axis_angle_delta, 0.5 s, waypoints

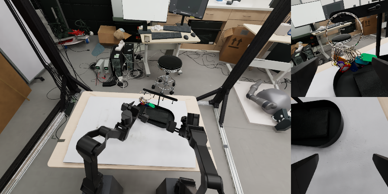R 305 -224 118, 56 11 -82, -23 -93 -28, 85. L 458 25 141, 93 -36 -10, -37 -90 -22, 85. Camera -66 -14 833, 66 0 -75, 4 -100 3

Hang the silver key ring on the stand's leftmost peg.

right position: 0.0 0.0 0.0; gripper: 8.6
left position: -0.7 0.2 0.1; gripper: 8.6
